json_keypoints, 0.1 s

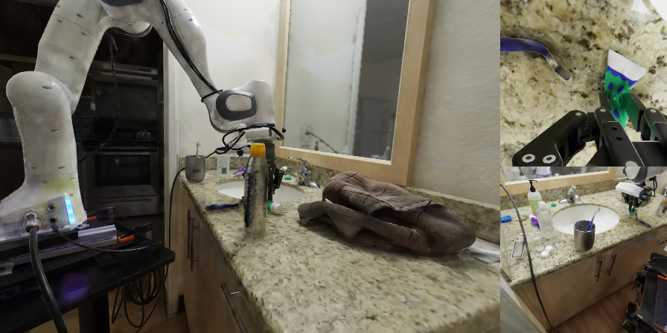R 375 -443 24, -10 -19 -98, 93 -37 -3, 25. Camera -213 -811 219, 80 58 -14, 59 -80 4
{"arm": {"points": [387.3, -420.8, 141.6, 354.1, -435.0, 25.0, 395.8, -451.6, 23.8]}}

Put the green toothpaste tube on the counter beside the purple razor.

{"arm": {"points": [387.1, -421.0, 141.9, 362.9, -438.7, 25.0, 385.7, -447.8, 24.3]}}
